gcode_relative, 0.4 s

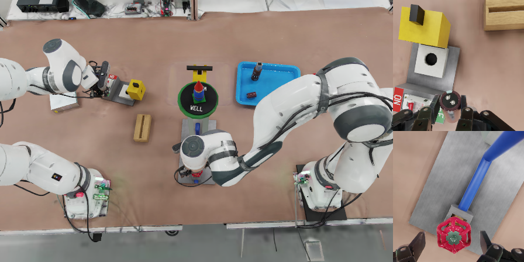R 29 22 81, -1 -1 -100, 40 -92 1, 76. L 408 444 135, 8 -14 -99, -99 10 -9, 29. Camera -194 11 1120, 37 1 -93, -3 -100 -2

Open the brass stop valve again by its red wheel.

T1 G91 G1 X2.2 Y0.5 Z-0.8 A1.1 B-1.0 C-0.5 S76.1
T2 G91 G1 X22.4 Y-18.4 Z-1.3 A-14.4 B2.1 C6.1 S0.2
